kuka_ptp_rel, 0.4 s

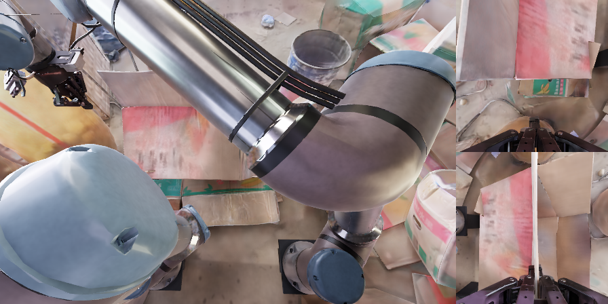R joints -40 -117 -50 -110 94 141, 498 164 552, -15 -6 -99, 99 -2 -15, 5. L joints -51 -87 -97 -87 92 -52, 440 451 493, -2 3 -100, -100 -3 2, 0. Camera 75 0 941, 43 2 -90, 2 -100 -2

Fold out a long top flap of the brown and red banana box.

R: PTP_REL {A1 -2.53, A2 -5.10, A3 5.61, A4 -1.30, A5 -0.03, A6 -2.59}
R: GRIP(0.0)
L: PTP_REL {A1 3.45, A2 0.15, A3 -3.40, A4 2.00, A5 -4.14, A6 3.55}
L: GRIP(0.1)
